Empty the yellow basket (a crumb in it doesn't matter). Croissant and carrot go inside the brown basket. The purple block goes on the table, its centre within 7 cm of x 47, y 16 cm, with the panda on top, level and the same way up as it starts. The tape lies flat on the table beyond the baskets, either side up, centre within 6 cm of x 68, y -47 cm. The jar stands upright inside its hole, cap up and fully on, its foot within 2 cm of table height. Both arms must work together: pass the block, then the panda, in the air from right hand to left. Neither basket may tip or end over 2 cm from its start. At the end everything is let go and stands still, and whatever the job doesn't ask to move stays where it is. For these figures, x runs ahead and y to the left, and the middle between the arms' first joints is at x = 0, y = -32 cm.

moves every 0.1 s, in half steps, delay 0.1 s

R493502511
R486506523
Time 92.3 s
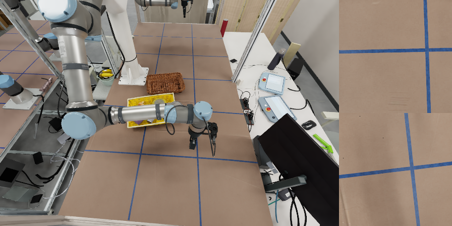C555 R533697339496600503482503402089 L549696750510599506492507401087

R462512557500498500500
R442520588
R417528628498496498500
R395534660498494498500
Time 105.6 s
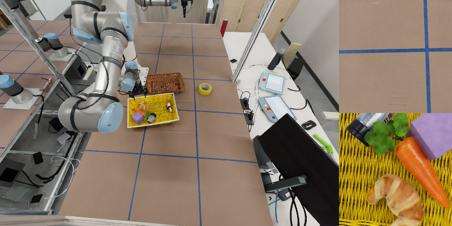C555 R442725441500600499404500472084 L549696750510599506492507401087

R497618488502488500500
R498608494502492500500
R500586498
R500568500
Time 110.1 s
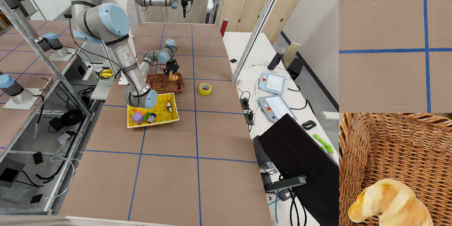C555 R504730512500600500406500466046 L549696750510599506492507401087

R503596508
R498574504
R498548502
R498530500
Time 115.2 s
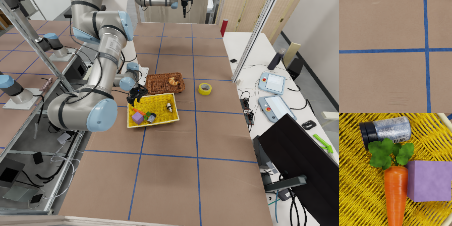C555 R435722425487598484439480423057 L549696750510599506492507401087

R495624492
R496616496
R498606498
R498584500
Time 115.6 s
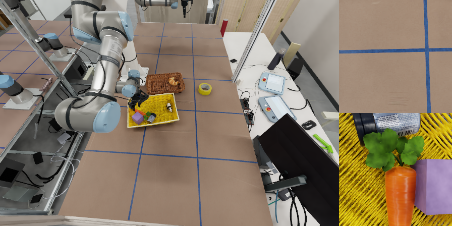C555 R435736424487598484439480423057 L549696750510599506492507401087

R500566500
R500544500
R500528500
R500514500500500500460
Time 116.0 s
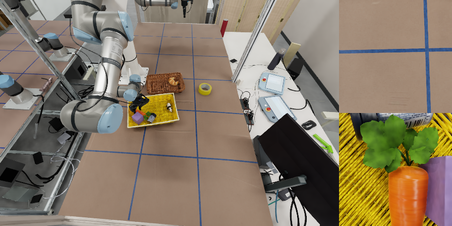C555 R434744424487598484439480423057 L549696750510599506492507401087

R500508502500500500460
R500502502500500500460
hold
R500498500500500500460
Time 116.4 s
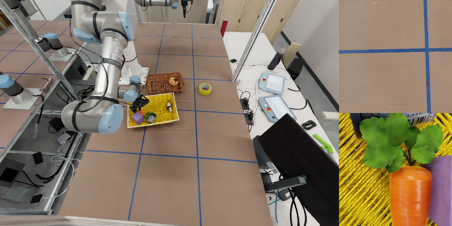C555 R434746424487598484439480423037 L549696750510599506492507401087

R500498500500500500470
R500498500500500500470
R500498500500500500470
R500484500
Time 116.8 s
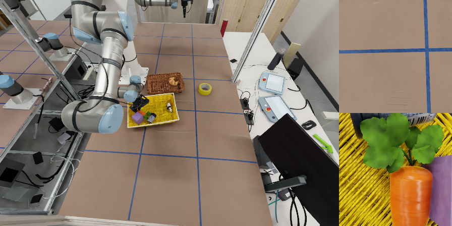C555 R434746424487598484439480423030 L549696750510599506492507401087

R500472500
R500436500
R500406498
R502376500
R504356504
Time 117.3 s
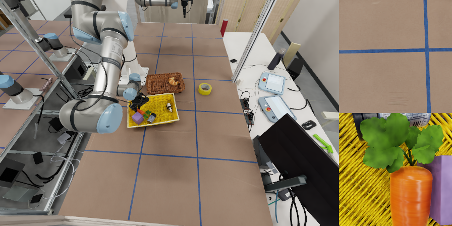C555 R434740424487598485439480423030 L549696750510599506492507401087

R518358527
R530366552
R553398596
R574428633
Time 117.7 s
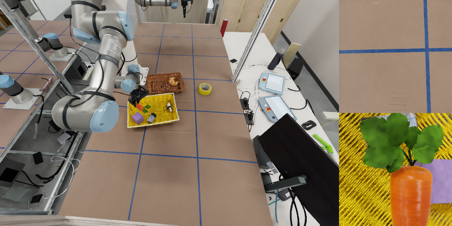C555 R436724427487598484439480423030 L549696750510599506492507401087

R590456666
R602472687
R609482699
R613488702
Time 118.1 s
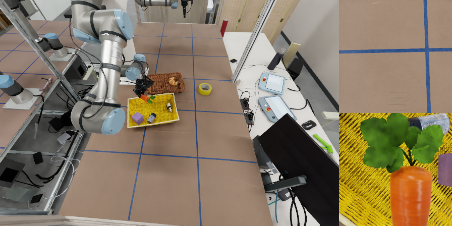C555 R446718446488598484439480423030 L549696750510599506492507401087

R615490706
R615490708
R615492708
R615492708
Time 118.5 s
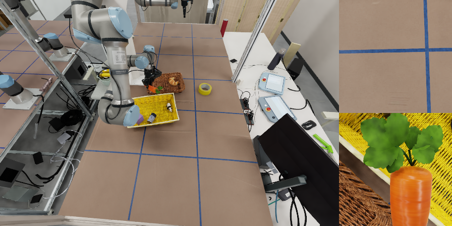C555 R459718471488598484439480423030 L549696750510599506492507401087

R609500697
R604508687
R585542650
R567574619
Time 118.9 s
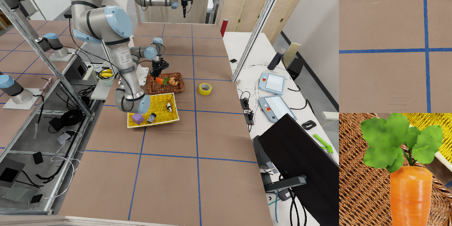C555 R472718495487598484439480423030 L549696750510599506492507401087

R546606577
R527628546
R516626523
R507618510
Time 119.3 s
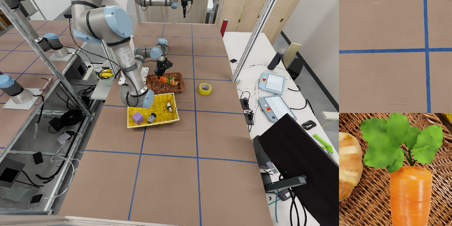C555 R479729506487598484439480423030 L549696750510599506492507401087

R502592502
R500572498
R498546496
R498528496
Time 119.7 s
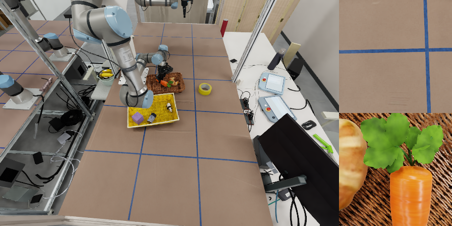C555 R480741508487598484439480423030 L549696750510599506492507401087

R498516496500500500522
R500510496500500500522
R500506496500500500522
R500502496500500500522
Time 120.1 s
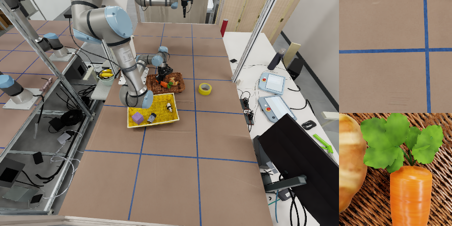C555 R480744508488598485439480423033 L549696750510599506492507401087

R500500496500500500516
hold
hold
hold
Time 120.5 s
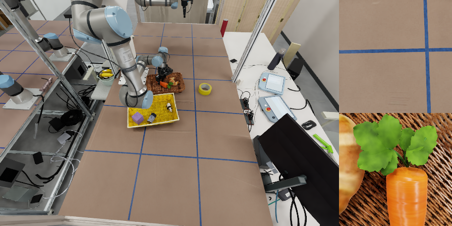C555 R480744507487598484439480423052 L549696750510599506492507401087

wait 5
R500488500
R500474500
R500436500
R500402500
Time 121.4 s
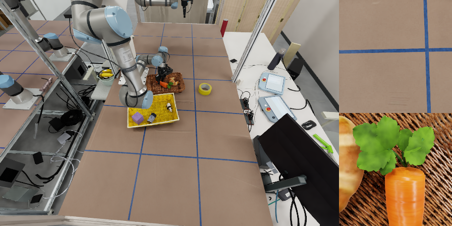C555 R479743507487598484439480423052 L549696750510599506492507401087

R493380480
R483366459504500500500
R466388414506500500500 L499500486500498502500
R449412371510500501500 L498498472
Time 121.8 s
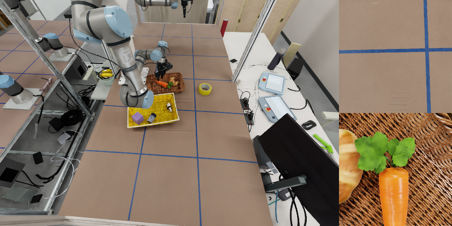C555 R479730505488598485439480423052 L549696750510599506492507401087

R434440334512500501500 L495496432499492508500
R422460309514500503500 L494492396499486512500
R417470296516502503500 L491488348497480518500
R412476288518502503500 L490486310498476522500
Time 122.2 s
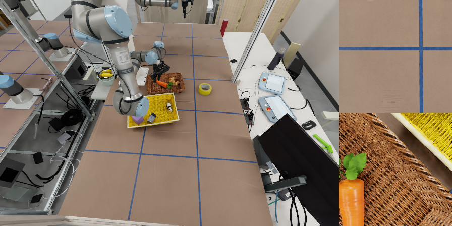C555 R471722487487599489439484422052 L549696743507600506495506400087

R412478284518502501500 L486484282496472524500
R410478282518502501500 L485484266496470526500
R410478282518504501500 L482484259494470527500
R408480282518504503500 L482484255494468527500
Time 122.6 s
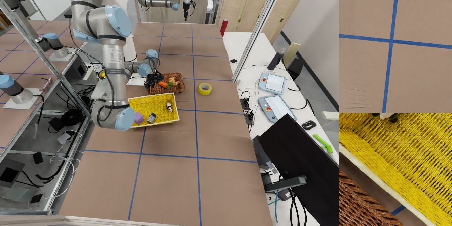C555 R461720461486599497438489422052 L547694719496600504506505400087

R408480284518504503536 L482482253494468527500
R408480282516504503536 L482482253492468527500
R413480294516502503536 L482482251492468527500
R417480303514502501536 L482482251490468527500
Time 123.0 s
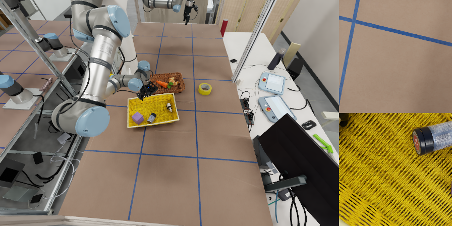C555 R451718435486599505437494422060 L546692690485599500519503402087

R427484327512502501522 L482482251490468527500
R437486350510502501506 L482482251488468525500
R452490385508502501500 L483482263488470525500
R464492414506502502500 L484484275488470523500
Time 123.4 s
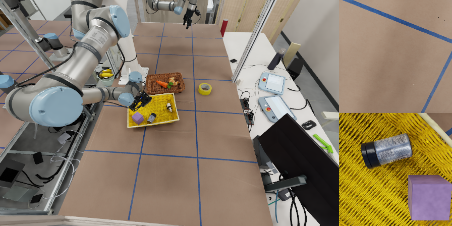C555 R442716414485598510437499423088 L544690660475596493531502405087

R476496444 L486486305489474521500
R486498467 L488488330491478517500
R491500481 L491490370493482513500
R495500488 L493494404495486508500
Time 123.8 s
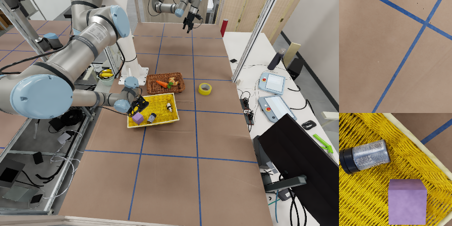C555 R439715406485598513436500423088 L542688636468594486542500409087

R497500492 L495496438496492506500
R498500494 L497498464498496504500
R498500496 L499500480
L499500490
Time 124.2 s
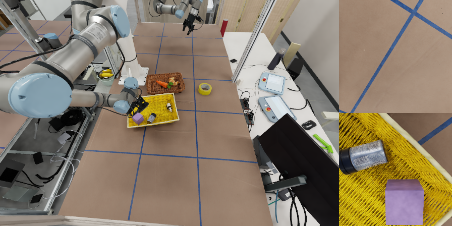C555 R438715405485598513436500423088 L542688627466592483545500411087

L500500494
hold
hold
hold
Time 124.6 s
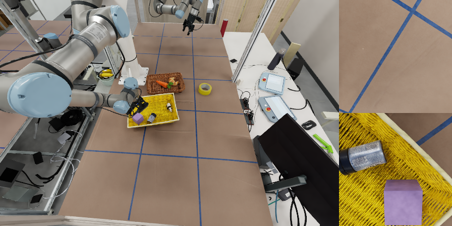C555 R438715405485598513436500423088 L542688626465592483546500411087

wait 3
R506512498
R510524495
R517556489
R525584484
R525604484
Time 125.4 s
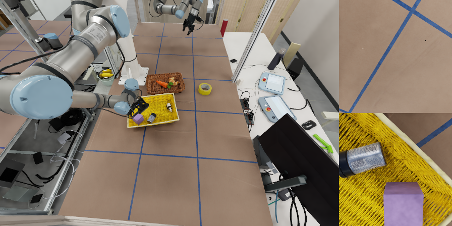C555 R439718404485598512436500423088 L542688626465592483546500411087

R521616488
R516610493
R510600497
R504578500
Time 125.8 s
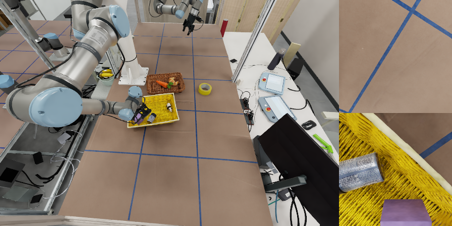C555 R441731402485598512436500423088 L542688626465592483545500411087

R502562502
R502540502
R500524502
R500512502500500500460
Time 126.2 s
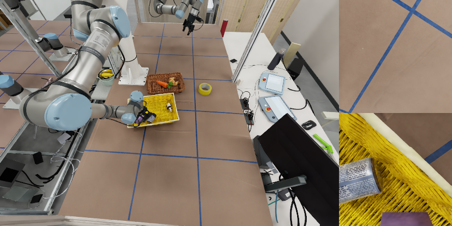C555 R442739402485598512436500423088 L542688626465592483545500411087

R500506502500500500460
R500502502500500500460
hold
R502500502502500500460
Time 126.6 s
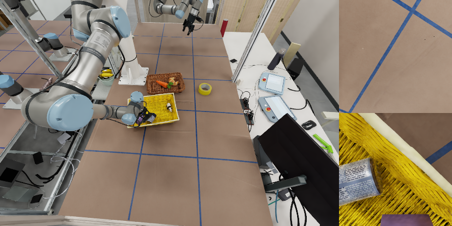C555 R442740402485598512436500423066 L542688626465592483545500411087

R502500502500500500460
R500500502500500500460
R500500500500500500460
R500500500500500500460
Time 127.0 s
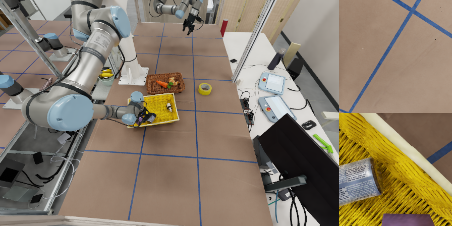C555 R442740402485598512436500423057 L542688626465592483545500411087

hold
R500486500 L499500486
R500472500 L496500472498498502500
R500436500 L491500432496496504500
R500402498 L486500395496494506500
R509376513500506500490 L481500347495490508500
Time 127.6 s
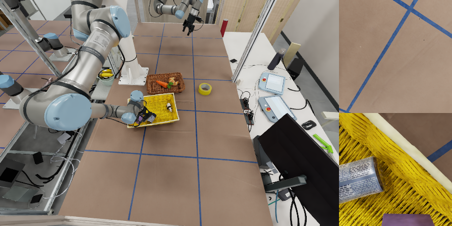C555 R442737403485598513436500423057 L541687623465592482546500411087

R520360529500514500490 L478498309493488511500
R545376573500532500490 L474498281493486513500
R570398609500548500490 L471498265491486515500
R593426648500564500490 L468498258491486515500
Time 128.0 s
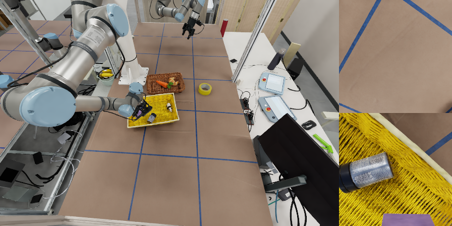C555 R445722407485598513432500427057 L539687602462590478550500414087

R613446674500574500490 L468498254491486515500
R622458692500580500490 L468496252491486515500
R629466699500584500490 L468496252491486515500
R631468705500586500490 L469496262491486515500
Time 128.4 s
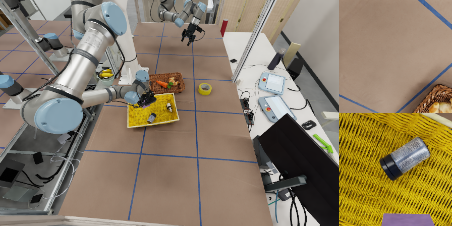C555 R457715426490598517414500449057 L536687573459587472555500417087

R633470707500586500490 L469496274491486513500
R633470707500588500490 L472498304493488511500
R633472707500588500490 L474498329493490511500
R633472707500588500490 L479498371495492508500
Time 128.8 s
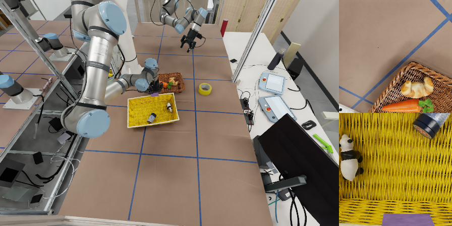C555 R473712451496598519401500483057 L533687546456584467560500420087

R633474705500588500490 L483498403496494506500
R633474705500588500490 L489500437
R633474705500588500490 L493500462
R635474707500588500490 L494500478
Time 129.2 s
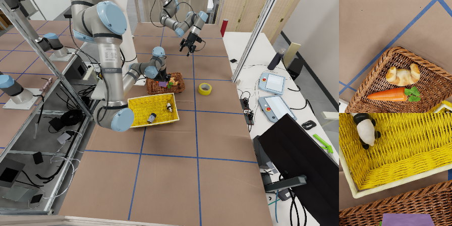C555 R489709476504598519402500520057 L531686534455582464563500422087

R635474707500588500490 L495500488
R629474697500584500490 L497502492
R622474688500580498490 L498502496
R606478663500570498490 L498502496
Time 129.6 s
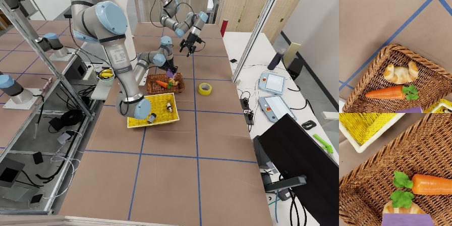C555 R505706500510598517415500553057 L531686532455582464563500422087

R590480640500560500490
R568486605500546500490
R550490579500534500490
R532494550500522500490
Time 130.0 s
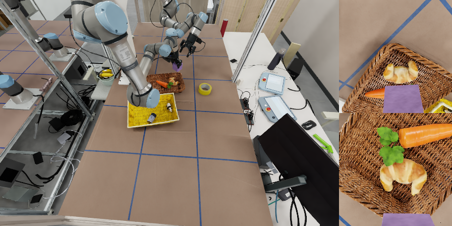C555 R516704518514598514432500573057 L530687531455581464563500422087

R520496529500512500490
R511498513500506500490
R506500506
hold
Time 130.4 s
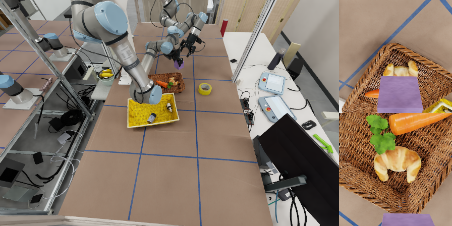C555 R519703523515598513437500578057 L530687531455581464563500422087

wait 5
L498514500
L496530500
L490564495
L481594491
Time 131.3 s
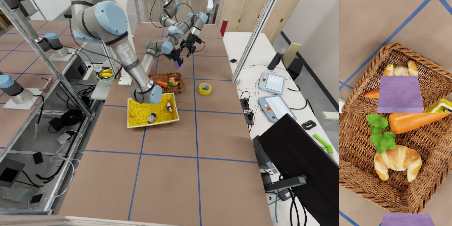C555 R520703523515598512437500578057 L530688531455581464563500422087

L473602484
L466602476
L468584478
L470568480
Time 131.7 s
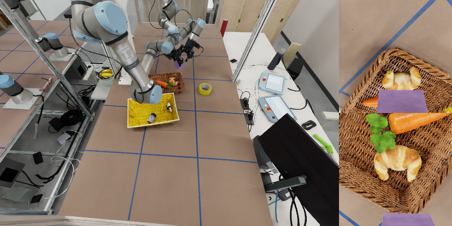C555 R520703523515598512437500578057 L528698529455581464563500422087

L479546485
L485530491
L492518497500502500460
L496510498500502500460
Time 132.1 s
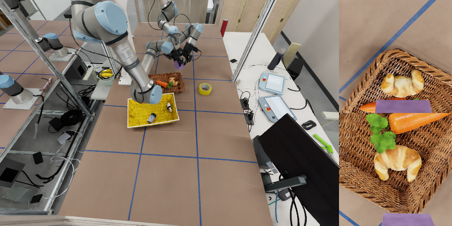C555 R520703523515598512437500578057 L525704527455581464563500422087

L498506500500500500460
hold
L500502500500500500460
L498502500500500502460
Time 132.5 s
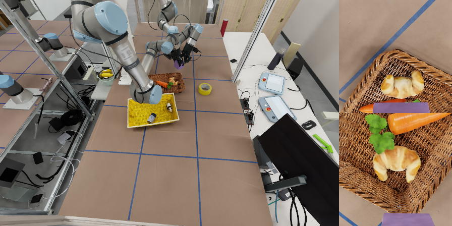C555 R519703523515598513437499578057 L525705527455582464562500422058

R504500498 L498500502500500502460
R504500498 L498500502500500502460
R504500498 L498500502502500502460
R504500498
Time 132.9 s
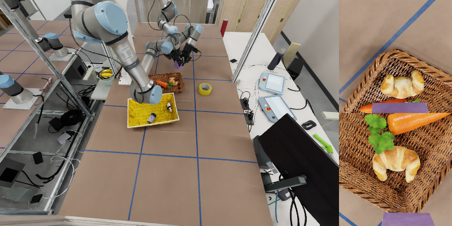C555 R519704523515598513437499578057 L525705527455581464562500422057

R504500498
R504498498
R504500498
R504500498
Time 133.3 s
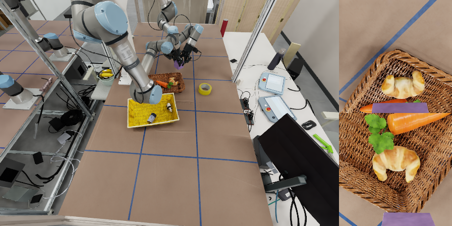C555 R519703523515598513437499578057 L525705527454582464562500422057

R504500498 L500500498
R504500498 L502500498
R504500498
R504500498
R504498498500502500528
R502498498500500500528
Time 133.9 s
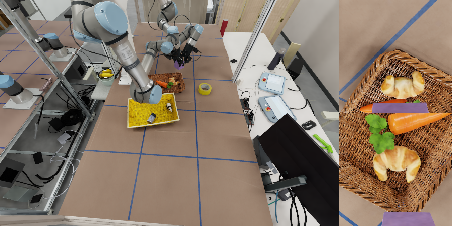C555 R519704523515598513437500578057 L525706527454581464562501422057

R502498498500500500528
R502498498500500500528
R496486494500500500523 L509498507
R487474491500500500507 L519496515
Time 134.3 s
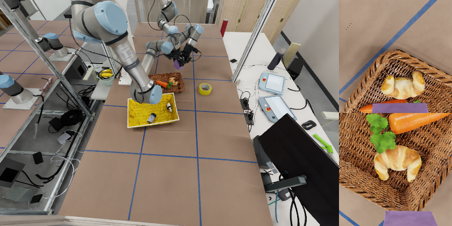C555 R520703523515598513437500578081 L525706527454581464562501422057

R473458464498494498500 L539498545
R459446437498486498500 L560500576
R454468389494468494500 L563508622500502500490
R451494349491450493500 L558514660
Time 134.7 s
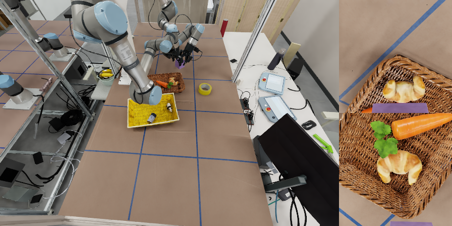C555 R517699519516598512436501577085 L528706531454581465562501422057

R450524313489434489500 L546518691498504500490
R451546289489424487500 L534520712498506500490
R450558275491418485500 L526524723498506500490
R451564269491414483500 L521524729500506500490
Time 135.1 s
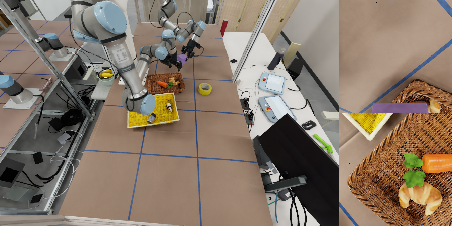C555 R512701498517598512419506559085 L534709553453581465561501421057

R451568265493412482465 L519526731500506498490
R449568265495412482465 L517526731500506498490
R451566273497414482465 L517526733500506498490
R452562281497418482490 L517526733498506500490
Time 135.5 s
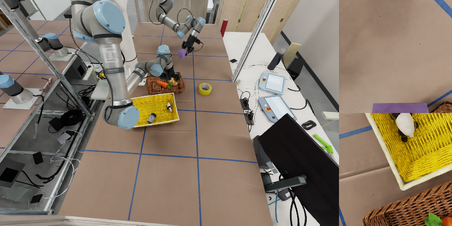C555 R507709470519597515405514526077 L537713580453582467558501419057

R458554309499428484480 L517526733498506500490
R462550332499438486495 L517526733498506500490
R471538372499452490500 L517526731498506500490
R477528405499464492500 L515526732500508500490
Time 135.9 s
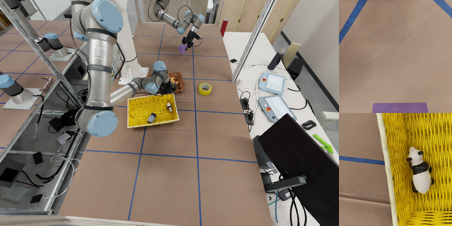C555 R502716446520596521402521496050 L539716608452581468556500417057

R486518439500478494500 L514524718500506500490
R489512465500486496500 L513522706500506500490
R495508480500492498500 L511518678
R495506490 L511516654
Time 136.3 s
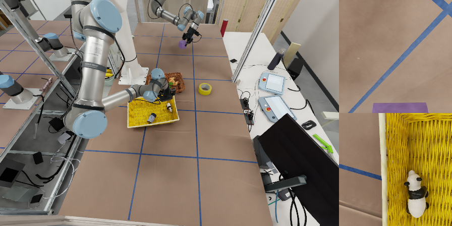C555 R500718437520595523404524485050 L540720634451581469553500416057

R498504496 L509512618500502500490
R498504498 L506508588
L506504556
L504502534
